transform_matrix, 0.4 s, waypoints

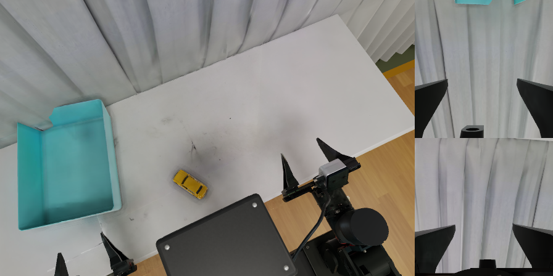R 245 -244 271, 100 0 -5, 0 100 -7, 84. L 245 254 262, 100 3 -7, -3 100 1, 84. Camera 186 7 844, 28 -12 -95, -40 -92 0
right matrix: -0.054 -0.004 0.999 0.245 -0.072 0.997 0.000 -0.244 -0.996 -0.072 -0.054 0.271; gripper: 0.084
left matrix: -0.072 -0.034 0.997 0.245 0.007 0.999 0.034 0.254 -0.997 0.010 -0.072 0.262; gripper: 0.084

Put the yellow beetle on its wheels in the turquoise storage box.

right matrix: -0.144 -0.028 0.989 0.250 -0.085 0.996 0.016 -0.241 -0.986 -0.081 -0.146 0.270; gripper: 0.060
left matrix: -0.200 0.010 0.980 0.251 -0.045 0.999 -0.019 0.241 -0.979 -0.048 -0.199 0.266; gripper: 0.075
